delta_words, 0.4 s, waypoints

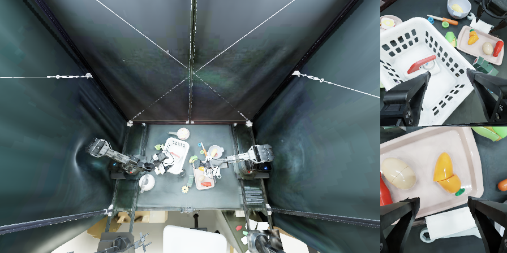R 152 1180 209, -9 99 4, 15 -3 99, 59. L -131 1083 239, 71 62 34, 53 -15 -83, 60. Camera 1269, 2 90 44, 100 -2 0

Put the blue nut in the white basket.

R left 15 up 11 away 151 tipnear 2 ccw 16 tipleft 3 close 3 L right 76 down 21 near 135 tipnear 14 ccw 5 tipleft 25
